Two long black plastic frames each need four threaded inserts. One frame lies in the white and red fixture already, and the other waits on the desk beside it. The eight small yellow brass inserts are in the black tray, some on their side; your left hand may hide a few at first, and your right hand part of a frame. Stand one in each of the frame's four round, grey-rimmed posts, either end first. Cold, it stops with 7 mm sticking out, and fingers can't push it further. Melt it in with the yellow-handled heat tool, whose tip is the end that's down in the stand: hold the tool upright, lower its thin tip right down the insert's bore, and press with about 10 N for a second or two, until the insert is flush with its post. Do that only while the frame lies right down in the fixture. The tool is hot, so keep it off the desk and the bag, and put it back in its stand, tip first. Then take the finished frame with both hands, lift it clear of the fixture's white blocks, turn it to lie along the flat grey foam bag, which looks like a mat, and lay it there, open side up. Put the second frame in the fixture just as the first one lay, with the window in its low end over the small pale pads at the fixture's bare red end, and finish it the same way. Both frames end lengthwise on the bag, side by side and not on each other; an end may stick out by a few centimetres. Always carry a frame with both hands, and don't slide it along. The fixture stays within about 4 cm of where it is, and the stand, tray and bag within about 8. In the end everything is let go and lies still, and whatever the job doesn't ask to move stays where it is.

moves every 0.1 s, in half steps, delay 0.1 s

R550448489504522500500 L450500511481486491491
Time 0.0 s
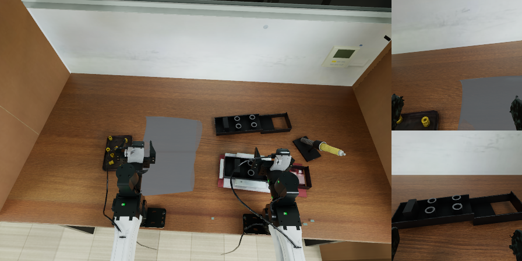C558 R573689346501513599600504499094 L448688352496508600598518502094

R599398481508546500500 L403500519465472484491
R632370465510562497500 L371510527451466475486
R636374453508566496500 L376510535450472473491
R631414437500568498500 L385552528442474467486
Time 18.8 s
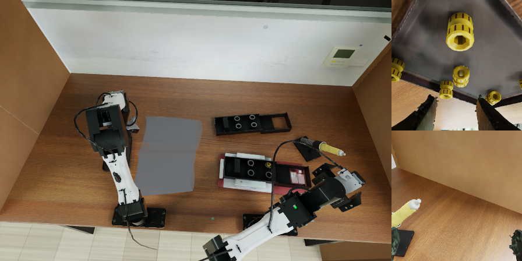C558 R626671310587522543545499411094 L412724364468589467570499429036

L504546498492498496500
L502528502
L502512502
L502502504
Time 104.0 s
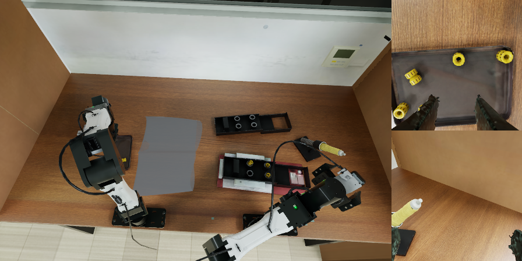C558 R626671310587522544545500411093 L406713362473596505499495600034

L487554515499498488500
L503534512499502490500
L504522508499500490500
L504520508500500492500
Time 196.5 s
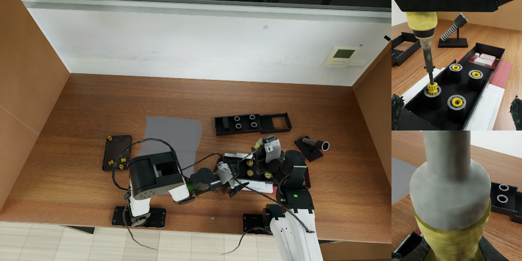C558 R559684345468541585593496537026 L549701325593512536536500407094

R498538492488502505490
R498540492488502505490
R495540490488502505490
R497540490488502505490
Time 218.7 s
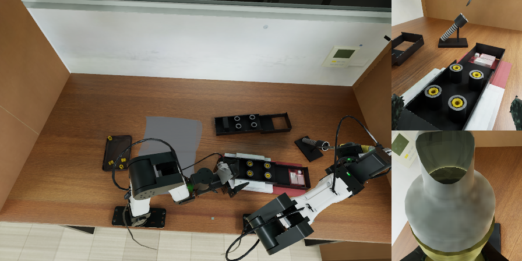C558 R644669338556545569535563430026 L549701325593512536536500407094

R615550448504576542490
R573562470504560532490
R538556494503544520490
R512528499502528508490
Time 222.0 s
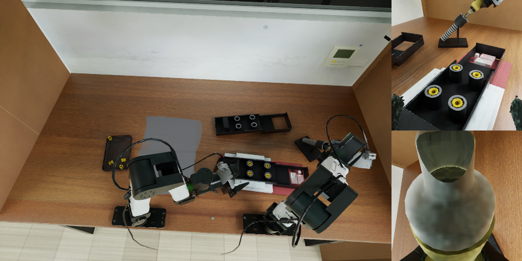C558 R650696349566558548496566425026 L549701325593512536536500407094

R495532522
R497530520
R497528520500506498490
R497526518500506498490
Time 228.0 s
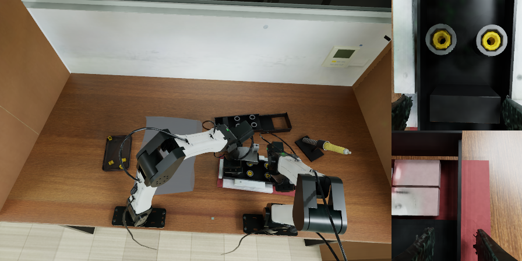C558 R602726320555583493488500401034 L546715338540592495488500401079

R502514492 L483526489496502506500
R502506496 L485522489496502506500
R502506498 L485520489496502506500
R502506498496500502466 L487520489496500506460
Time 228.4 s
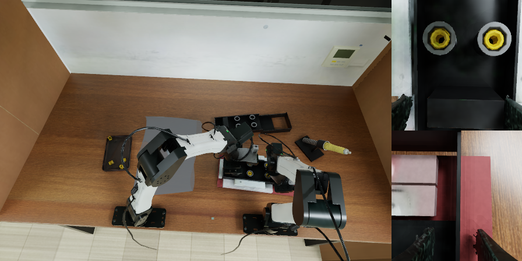C558 R602727320555583493488499401034 L546716338539592495488500401079

R502504498496500502466 L487518489496500504460
R500504496496500502489 L487516491496500504460
R500504498 L486516493498500506460
R500504498 L486518493498500506460
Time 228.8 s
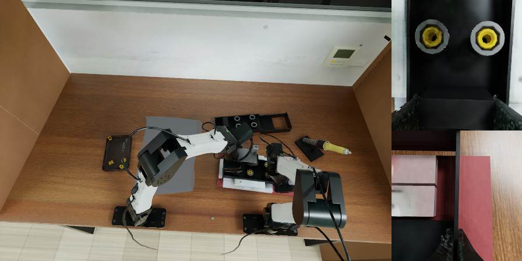C558 R602727320555583493488500401003 L546716337539592494488499401059

R500504498 L486516493
L486516493
L486516493
L486516493
L486516493
L488516493
L486516493
L486516493
L486516493
L486516493
L486516493
L486516493
L486516493
L486516493
R500504498 L486516493
L486516493
L486516493
L486516493
R500480498 L494486496
R500456498 L500456500
R500442504 L504440504
R505436510 L506438508
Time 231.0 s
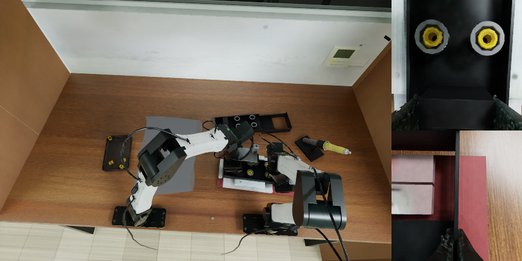C558 R601725319554584491487497401003 L546714336538592492488496401059

R505438512 L506444508
R505438518506498496498 L505442510506500498490
R505436522510496495498 L503438512510500497490
R505434524512496495498 L503436514510500497490
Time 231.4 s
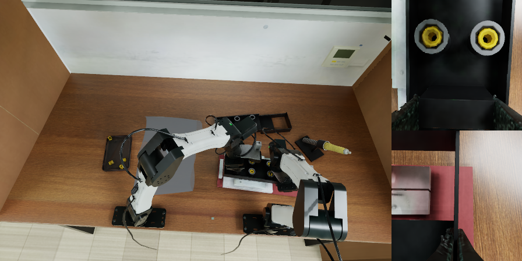C558 R601718317553584487487493401003 L546707335536592488487492401059

R503434526512496497498 L501432514512498497490
R501432528512496497498 L499432514512498497490
R471446554512480497498 L460446510514482495490
R442458579514464497498 L424458504514466495490
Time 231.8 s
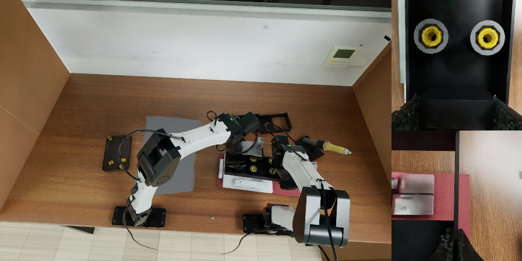C558 R601711319555583488488494401003 L545701336537592489489493401059

R415470595512454497498 L394472498512454497490
R405476595510452499498 L388478494510452499490
R399478593508452500498 L389482492510452499490
R395476596510450497498 L389482492510452499490
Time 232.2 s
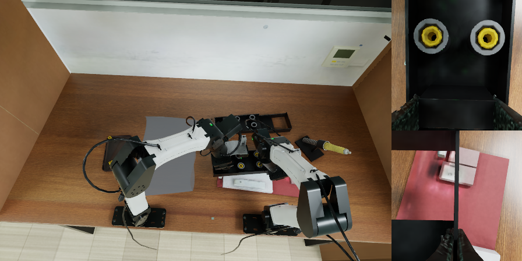C558 R586710333556583505515496401003 L528699334539592501516495401059

R389476598510450497498 L392484494510450499490
R387474598510450497498 L394486494510450497490
R385474596508450496498 L398488493510450497490
R381474594508450496498 L400488495510450497490
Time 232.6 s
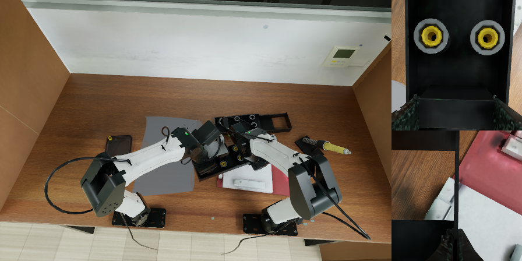C558 R568709347552583522541498409003 L512699332537592514542497409059

R375474593508448496498 L402488497510450499490
R373474591506448498498 L404488495510450499490
R367474589506448496498 L406490497508450500490
R362472587506448496498 L408490497508448500490
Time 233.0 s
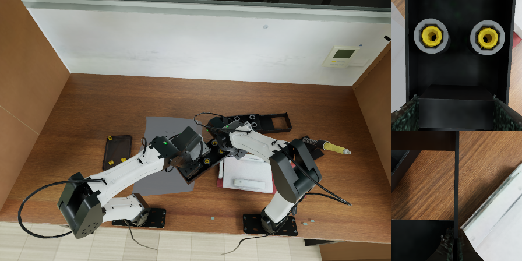C558 R549709359545582535562499422003 L499699331533591524563498422059

R358474584506448496498 L410492501508450500490
R356474582506448496498 L412492501510450499490
R350474580506448496498 L412494503508450500490
R346474576506446496498 L414494505508450500490
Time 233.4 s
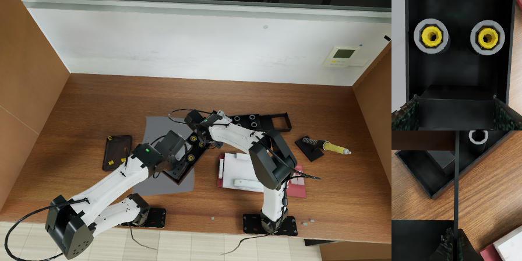C558 R523708374533581548583499445003 L483700331524591534584498446059

R342474572506446496498 L414494509508450502490
R339474569506446496498 L416494508508450502490
R337474565506448498498 L416492510508450502490
R337476559504448496498 L418494510508450502490
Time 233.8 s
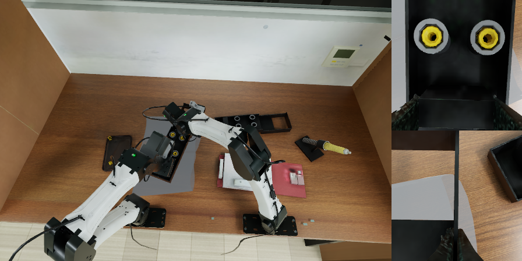C558 R499708384520580556595499468003 L472700333515590540595498468059

R356486546504454496498 L430502510506458502490
R374496537504460498498 L438512509506464502490
R421516522504474500498 L460530506504478502490
R459530512504486500498 L478544501504490504490
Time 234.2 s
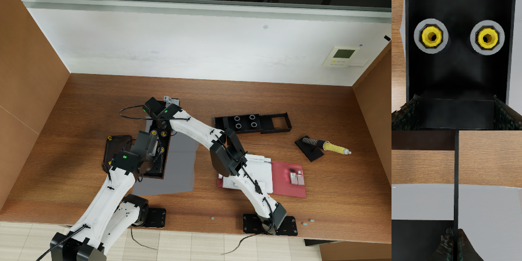C558 R476710392507580560600498491003 L461702335506590544600497492059

R486540505504492498498 L490552499504496504490
R494550500 L492558496
R498534496 L494540494
R498510496 L494516494
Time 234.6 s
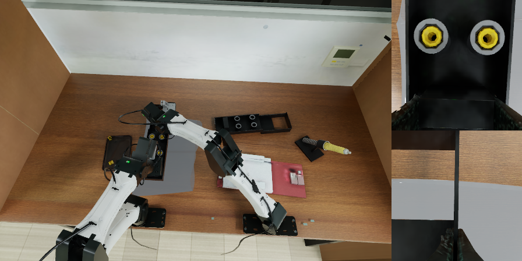C558 R473719393505580560600498495003 L460712336505589545600497495059

R498494500 L494500496
R498490500 L492498498
R498490500 L492498498
R498490500 L492498498
R498490500 L494498498
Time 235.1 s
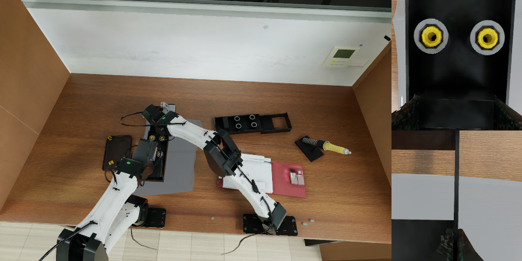C558 R473720392505580560600498495003 L460713336505589545600497495059

R500492502 L494498498
R500492502 L494498500
R502492502 L496498500
R502492502 L496498500
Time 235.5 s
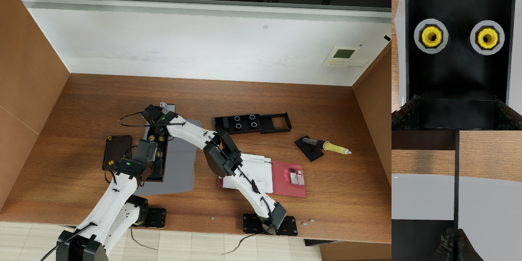C558 R472719392504579561600498495003 L460713335504589545600498496059

R502492502 L496498500
R502492502 L496498500
R502494502 L496498500
R502492502 L496498502
R502494502 L494498502
R496508504 L488512505
R490524507 L484528505
R490536507 L484540503
R490550501 L488542499
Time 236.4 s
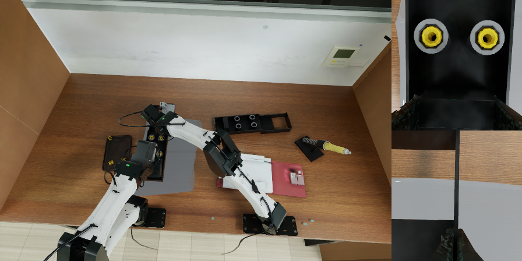C558 R472719394505577563600499495003 L459715337504587548600498495059

R492556496494498498498 L492542494
R496556494494498498498 L494542494
R498548492494498498498 L496532494
R501540490494500498498 L496524492
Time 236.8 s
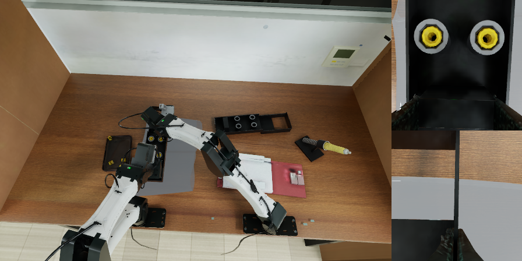C558 R471723394504577563600499495003 L458719337504587549600498495059

R501534490494500498498 L496518492
R502532492494500498498 L496516492
R501532490494500498532 L496516492494500500521
R501532490494500498532 L498516492494500500521
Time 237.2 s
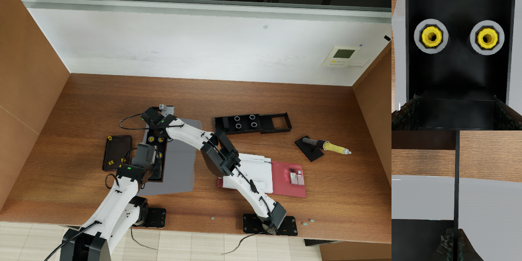C558 R471724394504577563600497497014 L458720337503587549600500495060

R502530492494502500519 L502512494496500498517
R500526494494506504500 L514502499499500490500
R498524494494506506500 L518498501501500488500
R498520494496506506500 L518498501501500488500
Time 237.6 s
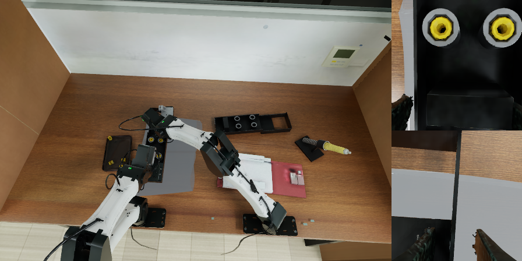C558 R471725394505578563600495499033 L455721336498588547600505495078

R498512496496506506500 L516498501501500488500
R498512496496504504500 L512498501499500490500
R498512496 L508498502500498494500
R498510496 L506498502
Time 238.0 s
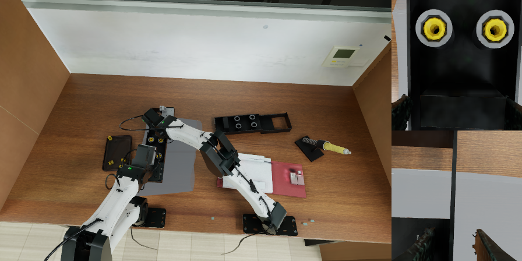C558 R472726394505578562600497495033 L457721336502588547600501495078

R492476500500498504500 L507458514506500496500
R486440505502498506500 L509418526512502495500
R484424507502498508500 L509402528514502497500
R481412515509498510500 L505400528514500499500
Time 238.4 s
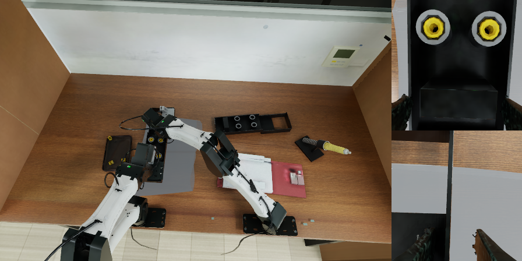C558 R472724392505580559600496496033 L458715337504588547600498495078

R483408517511500509500 L498436504502500502500
R489410515510500507500 L494460492496500504500
R495428510508500506500 L494476494
R504450502504500500500 L496478504
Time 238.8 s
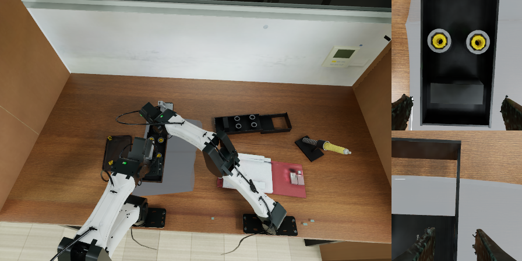C558 R471717393504580560600498496033 L458709335504589545600498495078

R548456503500500496500 L499476510506500502500
R585448514500502496500 L499476510506500502500
R629440519498500494500 L499460518510500501500
R652416528498500494500 L501444528516500501500
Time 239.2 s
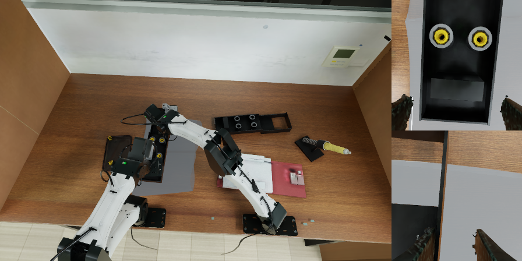C558 R481722390509585553600492496033 L458708335504589545600498495078

R666414531500498494500 L545452556516500499500
R664420529500496494500 L588468575512498497500
R661428522498492492500 L613484588508492496492
R653434520498490494500 L609492590506482496492
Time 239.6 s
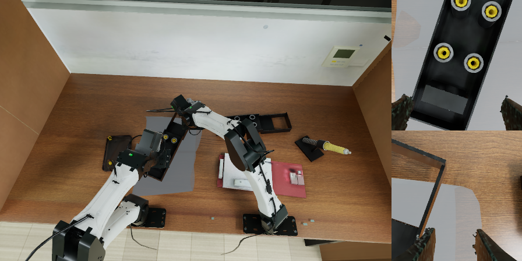C558 R511718393515588544599487493033 L472703346510586549599495490075

R645434516500486498500 L607492590508480498491
R641434517500484500500 L609488592512480497495
R643434516500484500500 L609488592512482497493
R643436516502484502500 L609490592512482497495
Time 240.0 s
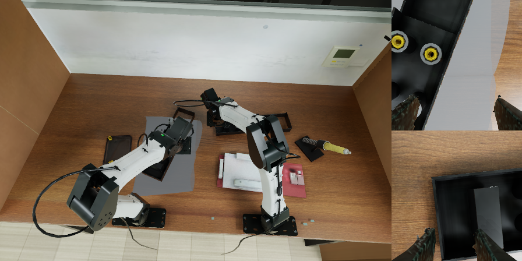C558 R534717395516591538599485493033 L489704358509586550600493494065

R641436519504482502500 L611490594512484497493
R639436521506480502500 L613490592512486497495
R640428529510480501500 L613490592512488499494
R640422533514480501500 L613492592512488499500
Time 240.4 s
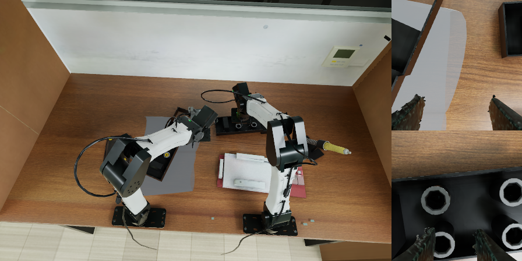C558 R564715397514594532599487495033 L512704375510584553599489499056

R644418534516480501500 L613494588512488499493
R644412538518478499500 L611498586512490501495
R646412540520478499500 L602508577510490501494
R646426534518476497500 L594518571508492504500
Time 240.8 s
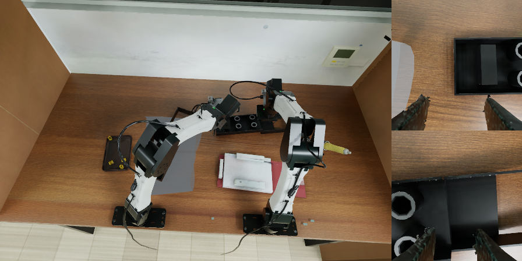C558 R588712399512594533599489495033 L530704387510582556599487502049

R635470513506478498500 L561552547502492508500
R624508495496478500500 L536580528501494512500
R588526499498480500500 L511564509499496512500
R563526513506482498500 L504534506503498510500
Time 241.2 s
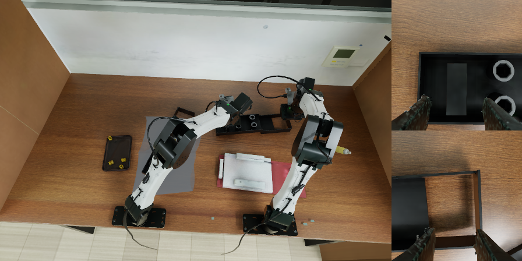C558 R614715397507595529600493499033 L539715394506584554599490505046

R529498522512482495500 L506502508506498506500
R509476524512486495500 L506494508508498504500
R503466520512488495500 L506494508508498504500
R505464520512492495500 L504498506506498506500
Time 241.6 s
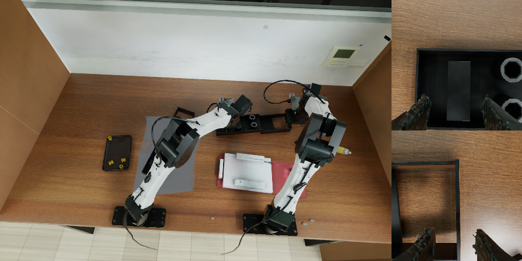C558 R616719398505595530600494503033 L539715394506584555599490505046

R507464520512494493500 L504500506506500504500
R507464518512494493500 L502502504
R507466516510496493500 L498506502
R507468514508496496500 L496508500
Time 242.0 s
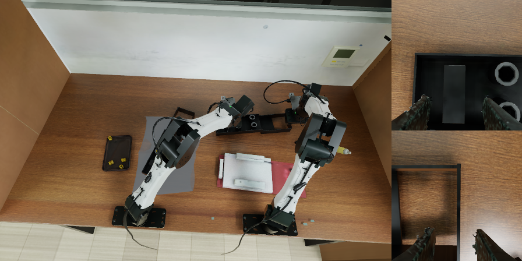C558 R616719398505595531600493505033 L540714395505582557599490505046

R505470512508498496500 L498508498
R502476506506500498500 L500504498
R502482502
R502484500 L498504498
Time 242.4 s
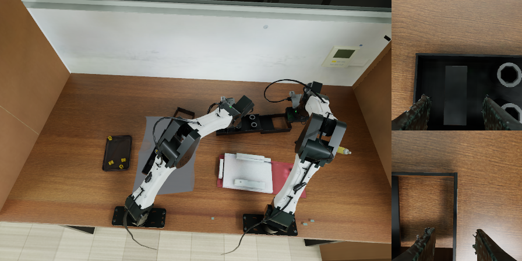C558 R617716400506594533599492506033 L540715395504582557599491506046

R502486500 L498504498
R500492500 L498504498
L498504496
L498504496
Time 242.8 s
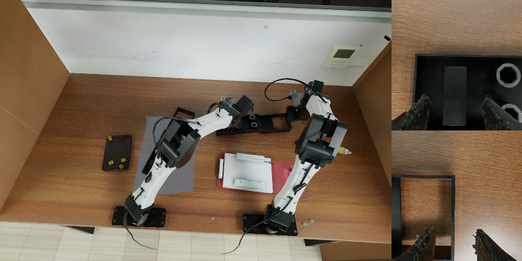C558 R617714400506594535599491506033 L540715396504582557599491505046

L498504496
L498504496
L498502498
hold
hold
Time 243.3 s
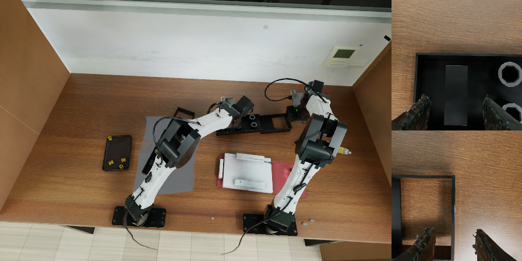C558 R617714400506594535599491506033 L540715395504582557600491505046

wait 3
R500522498 L498520502
R498542498 L496540504
R496560494 L496552504
R491578484492500504500 L498558504
R491578484490500505500 L498548502
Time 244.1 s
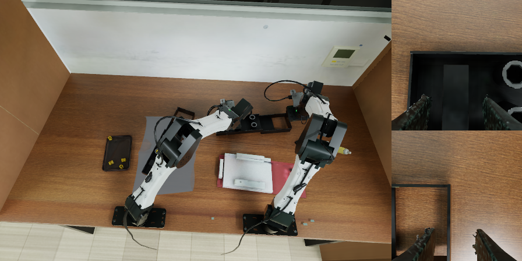C558 R618716402508591540599489505033 L541721396505581558599491505046

R491578482488500505500 L498534502
R491572480486500505500 L498516504
R491568480486500505500 L500508504
R491560482486500505500 L500506504
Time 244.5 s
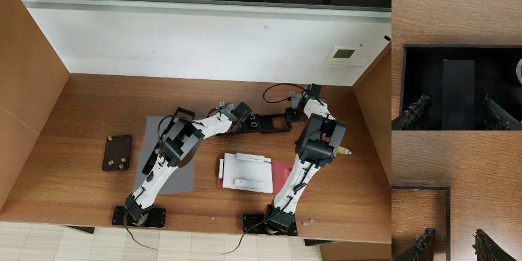C558 R618719403508591540599489505033 L540724395504582557600491504046

R491558482486500505500 L500506506
R491558482486500505500 L502506506
R493556484486500505500 L502506506
R493546486488500505466 L504502506500498500460
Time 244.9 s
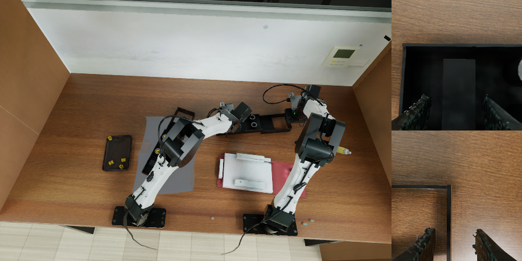C558 R618721402508592539599489505033 L540725395504582557600492504046

R493528488492500502466 L504498506500498500460
R496510494496500500489 L504494508500498498478
R502508494 L502496506502498498479
R502506494 L500498506502498498479
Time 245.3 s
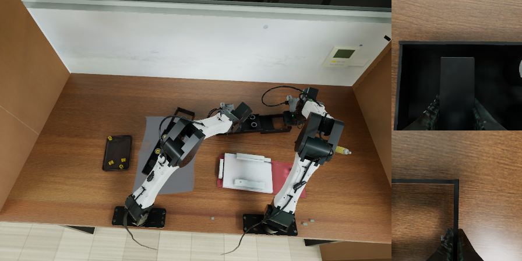C558 R617725401506593536600492506003 L541725395504583556600492504023

R500506496 L500498506502498500479
R500506496 L500498506
R500506496 L500498506
R502506494 L500498504
R500506494 L500498504
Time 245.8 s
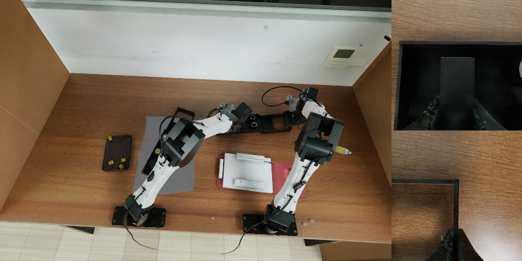C558 R617725401506593536599491505003 L541725395504583556600492504023

R500506494 L500498504
R500506496 L498498504
R500506494 L498498504
R500506496
R500504496
R502504496
R502504496
R502504498
R500504498
R500504498
hold
R502504498
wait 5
R500480498 L498478502
R500456498 L498458500
R502444500 L498446502
R504432506 L500438504
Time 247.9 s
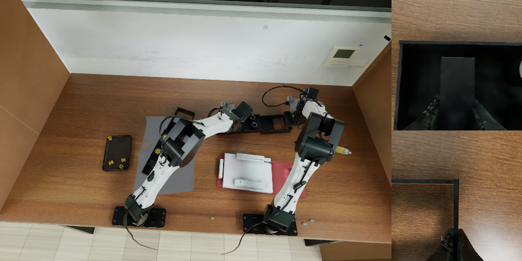C558 R617725399506594533600493504003 L541724394504584554600493504023

R503422514508498498498 L499430510508498498490
R503412522512496497498 L499422514512496497490
R503404526516496497498 L499414518514496497490
R501398528518496497498 L497408520514496497490
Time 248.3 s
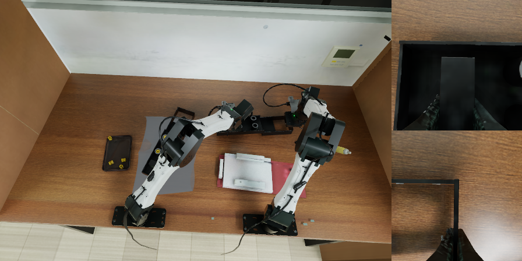C558 R618724398506596529600493504003 L541723393504586551600494503023

R501394528518496497498 L497406520516496497490
R502386530520496495498 L499402520518496495490
R506392494520498497498 L501406490516498495490
R506398454518502497498 L502408460516502497490
